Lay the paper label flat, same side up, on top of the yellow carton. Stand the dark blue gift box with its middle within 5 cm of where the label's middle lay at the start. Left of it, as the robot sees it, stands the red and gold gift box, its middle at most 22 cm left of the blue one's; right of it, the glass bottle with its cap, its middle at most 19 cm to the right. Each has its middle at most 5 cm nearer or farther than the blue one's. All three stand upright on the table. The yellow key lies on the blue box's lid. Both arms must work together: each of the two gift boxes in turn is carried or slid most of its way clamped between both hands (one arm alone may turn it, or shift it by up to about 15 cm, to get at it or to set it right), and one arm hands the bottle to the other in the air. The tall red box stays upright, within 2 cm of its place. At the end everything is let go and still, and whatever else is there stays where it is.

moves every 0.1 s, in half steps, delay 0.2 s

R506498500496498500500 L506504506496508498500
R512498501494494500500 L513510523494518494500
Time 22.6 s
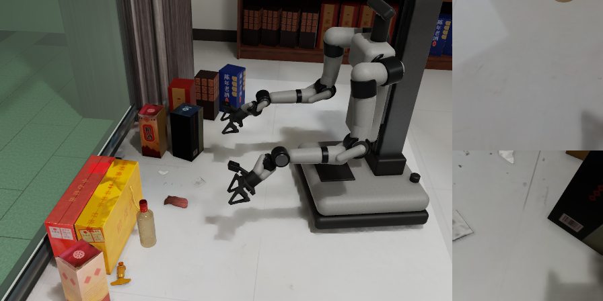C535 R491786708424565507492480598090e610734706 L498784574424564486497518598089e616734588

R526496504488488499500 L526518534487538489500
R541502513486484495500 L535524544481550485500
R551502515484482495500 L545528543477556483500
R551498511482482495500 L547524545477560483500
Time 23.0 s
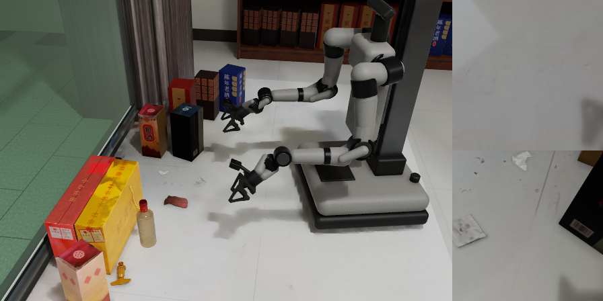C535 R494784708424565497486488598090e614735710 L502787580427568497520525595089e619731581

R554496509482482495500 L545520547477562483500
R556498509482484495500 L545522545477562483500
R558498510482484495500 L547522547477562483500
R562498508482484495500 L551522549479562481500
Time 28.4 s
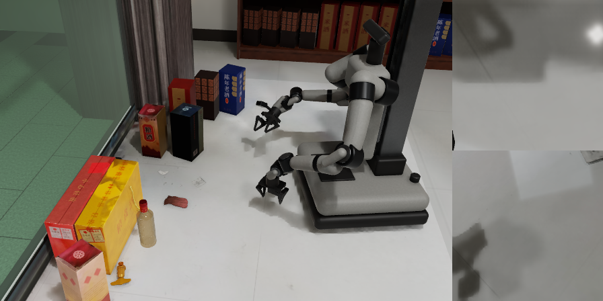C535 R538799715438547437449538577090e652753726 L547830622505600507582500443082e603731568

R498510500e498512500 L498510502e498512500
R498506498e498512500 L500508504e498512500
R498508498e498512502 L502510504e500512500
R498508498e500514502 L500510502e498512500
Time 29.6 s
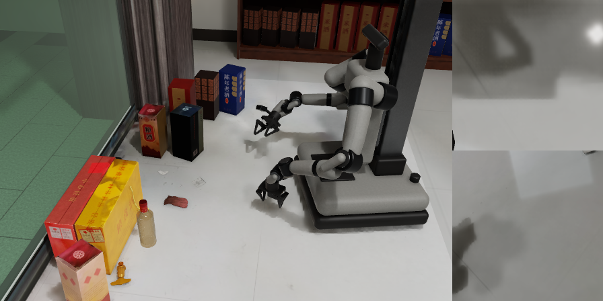C535 R538804716438547437449538577090e652757726 L547834622505600506582499443082e603736568

R498506500e498512502 L496508498e498510500
R496506500e498512502 L498506500e498510498
R496506498e498512502 L500508500e498510498
R498506500e498512502 L500508500e498510498
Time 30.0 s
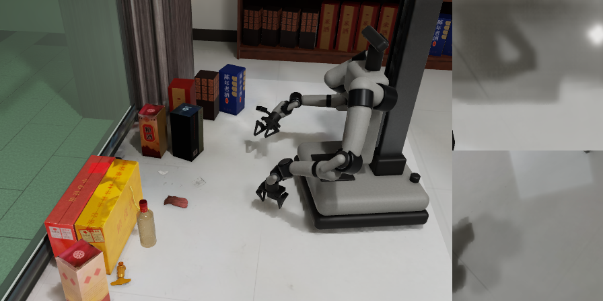C535 R538804715438546436449538577090e652759726 L547835623505600507582500443082e603737568

R498504498e500512502 L500506502e498508498
Re500512502 L498502502e496506498
Re500512502 L498502502e496506498
Re500512502 L496502502e496506498
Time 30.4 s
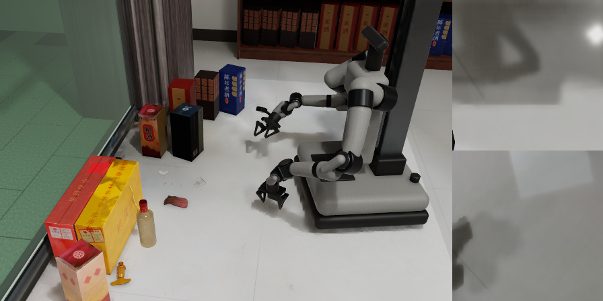C535 R538805715438547436449538577090e652759726 L547836622506600506582499443082e603738568

L498502502
L498502502
L498502502
L498502504
L498502504
hold
L496502502
L498502502
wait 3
B504498498
B509495497
B513493496
B516492496
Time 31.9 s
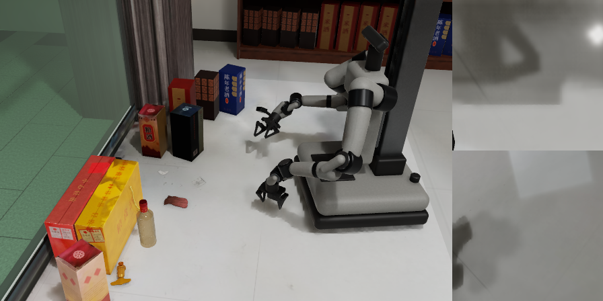C535 R538805715438547437450538577090e652759726 L547836623505600507582500443082e603738569

B517491495
B517491495
B517491496
B517491496
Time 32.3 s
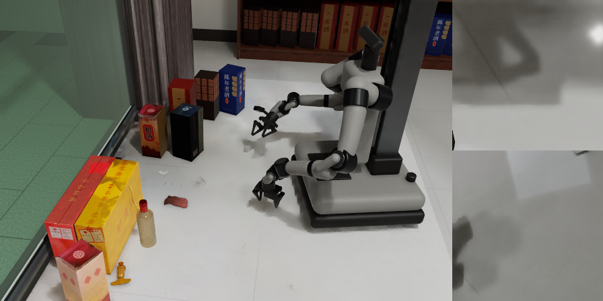C535 R534805718438547437450538578090e648759728 L542836625505600507582500442082e598738571

B517491496
B517491495
B517491495
B518491495
